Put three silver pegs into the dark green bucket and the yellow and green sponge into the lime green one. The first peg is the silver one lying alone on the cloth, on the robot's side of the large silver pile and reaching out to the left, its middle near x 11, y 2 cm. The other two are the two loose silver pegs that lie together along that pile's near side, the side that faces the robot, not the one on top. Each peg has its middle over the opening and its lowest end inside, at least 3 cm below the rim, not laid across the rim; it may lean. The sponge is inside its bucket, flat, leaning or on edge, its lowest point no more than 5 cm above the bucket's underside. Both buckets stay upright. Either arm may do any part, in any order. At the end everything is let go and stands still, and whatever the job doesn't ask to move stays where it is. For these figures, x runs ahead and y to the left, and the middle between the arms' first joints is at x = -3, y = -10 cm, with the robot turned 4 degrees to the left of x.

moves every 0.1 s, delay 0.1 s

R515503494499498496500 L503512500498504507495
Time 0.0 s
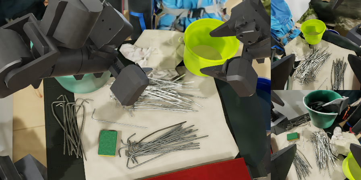C563 R532622333427565521531503595086 L500619328565561545558499418086

R529506488498496491500 L505525501495509513495
R535507485497495490500 L508540502492515521489
R534506486498495491500 L509547502491518525495
R520503491499497495500 L510552502491519528486
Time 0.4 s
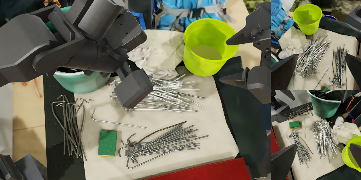C563 R544624328434574515526504596086 L503634328553580527541503409065

R506500497 L511553503492519528500
L512556503493519528485
L512559504494519528500
L511561504496518525485
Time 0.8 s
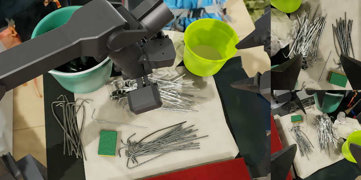C563 R546624327436575514525503597086 L507655329527596508518503402054

L511563504496516522500
L508552503498511514489
L505541502499506507500
L501521502
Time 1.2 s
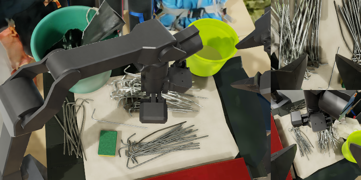C563 R546624327436575514525503597086 L510678329502600500497500400040

L500507501500500501505
hold
hold
hold
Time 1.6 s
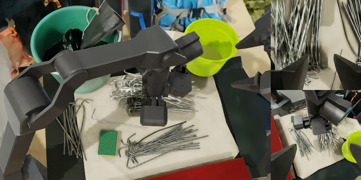C563 R546624327436575514525503597086 L510682329501600500496500400040

hold
L495512501500499500480
L489524502500499500480
L490529502500499500490
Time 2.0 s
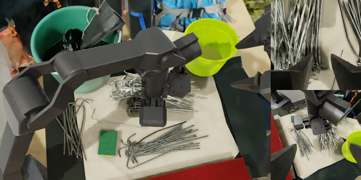C563 R546624327436575514525503597086 L508686330501600500498500400010

L496526501500499500509
L499515499
L500505500
L500500500
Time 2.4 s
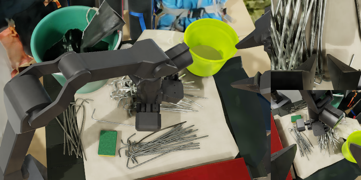C563 R546624327436575514525503597086 L507693330501600500498500400017

hold
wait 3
L500503501
L500506501
L500506501
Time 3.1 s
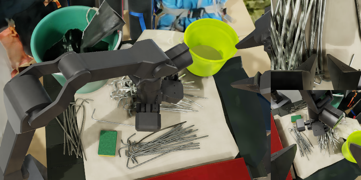C563 R546624327436575514525503597086 L507693330502600500498500400017

L500506500
L500505500
L499505500
L499505499500500500483
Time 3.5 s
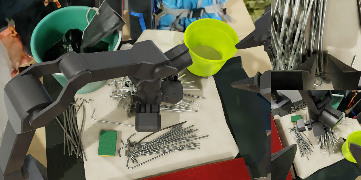C563 R546624327436575514525503597086 L507694330502600500498500400017

L499504500500500500484
L499504499500500501494
L499504496
L498503497
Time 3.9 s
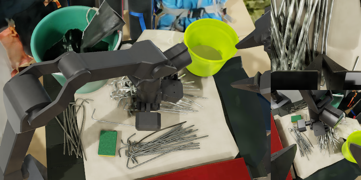C563 R546624327436575514525503597086 L507694331503600502498502400000

L498504498
L498502494
L498501491
L498502487
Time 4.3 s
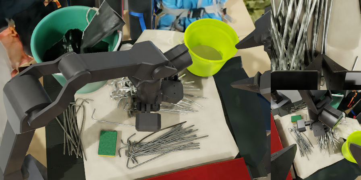C563 R546624327436575514525503597086 L507694330502600502498502400000

L498502486
L498502490
L498502496
L499502499
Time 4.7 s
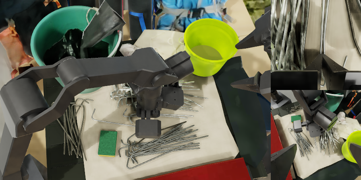C563 R546624327436575514525503597086 L507694326502600502498502400000

L499502499
L499502499
L499502499
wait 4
L499497499
L499493499
L504493499499500500523
L511494500500500499523
L512498500501500499519
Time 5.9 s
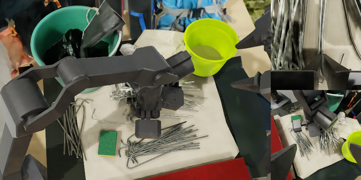C563 R546624327436575514525503597086 L508692326501600500498500400025

L509501500
L505503501
L503504502
L501505501
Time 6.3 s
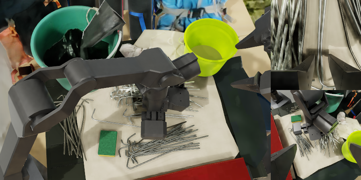C563 R546624327436575514525503597086 L510694325501600500498500400022

L501504501
L501502501500500500479
L501501501500500500479
L501500501500500499490
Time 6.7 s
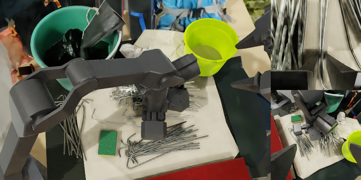C563 R546624327436575514525503597086 L511695325501600500498500400002

L500498502
hold
hold
hold
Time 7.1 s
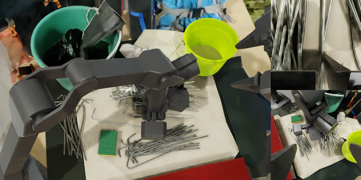C563 R546624327436575514525503597086 L511695325502600500498500400002

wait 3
L500491500
L499482499
L500465498
L501452498500499499499
L500438499501495494499
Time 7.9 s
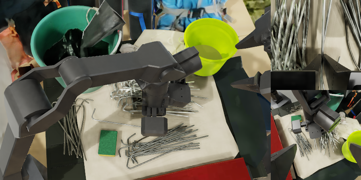C563 R546624327436575514525503597086 L510683325502600500498500400002

L499431499501491489499
L495428503502483484499
L490429507503477481499
R488510496500499499500 L480440515504470482499
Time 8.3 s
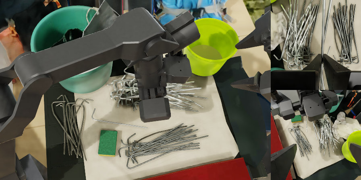C563 R546624327436575514525503597086 L508656328519598506520502402002

R475519491499497498500 L473450520505466484499
R461530486499496496500 L464465525505463489499
R453535484499495495500 L459473527504462491499
R449540482499495495500 L456482529503462494499
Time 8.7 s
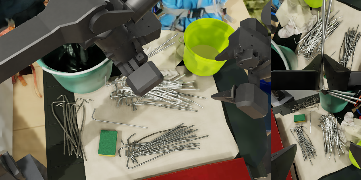C563 R534633323438578510520503598086 L497641336528593523560502420002

R449540483500495496500 L455487530502461495499
R449541482500495496500 L453493532501461497499
R449540482499495496500 L452497532500461498499
R450540483499496497500 L453504535498461499499
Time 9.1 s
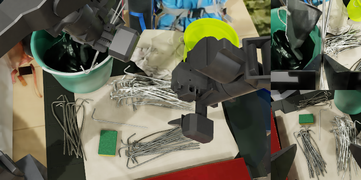C563 R511652315443582505512503599086 L476636352513591539595500469002

R451542483500496497500 L453509536497461499499
R452542483500497498500 L463514531495469499499
R453542484499498498500 L472515526495476499499
R463536488 L487509514497489499499
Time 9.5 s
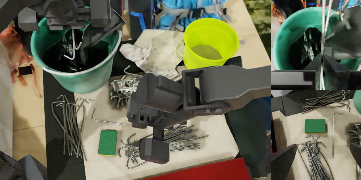C563 R492669308446584502508503600086 L459642365495594535599500513002

R473528491 L496503504499497500499
R486515496 L502498499
R495504499 L501498499
hold
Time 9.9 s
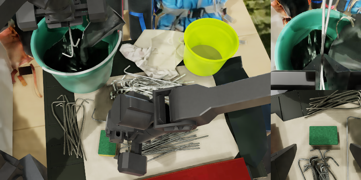C563 R486677306447585501508503600086 L458643366494594534599500517002

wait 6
R496511501 L505514501
R491523505 L510528501
R488529505 L508540500
R487529503 L503542500
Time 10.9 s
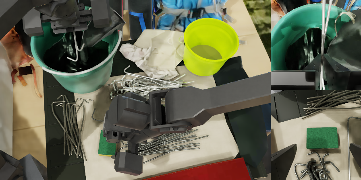C563 R483682307447585502509503600086 L460649366495594534599500516002

R489521502 L500532501
R492514501 L500521501
R496506500500499500466 L500510500500500500517
R498502500500499500466 L499504500500500500517
